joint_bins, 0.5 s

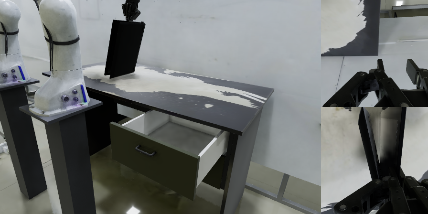R joints -37 -27 34 -139 35 111 -13, 426 -179 625, 2 30 -95, 16 94 30, 7. L joints 2 -63 8 -161 5 127 5, 349 309 717, 49 0 -87, 1 100 1, 40. Camera -475 -1017 665, 76 52 -39, 57 -82 3

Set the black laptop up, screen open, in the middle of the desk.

127 135 123 123 132 133 118 1 128 128 128 128 128 128 128 117
